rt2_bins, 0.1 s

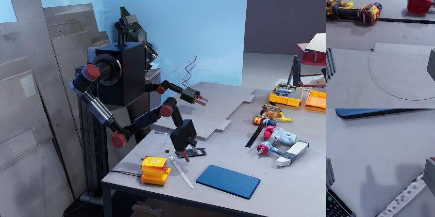R 485 -249 89, 30 19 -94, -22 -94 -26, 70. L 394 409 134, 94 1 -34, 1 -100 -2, 70. Camera 862 -1675 862, -32 88 -34, 94 34 0

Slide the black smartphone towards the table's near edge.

0 130 148 124 125 134 123 0 128 128 128 128 128 128 0
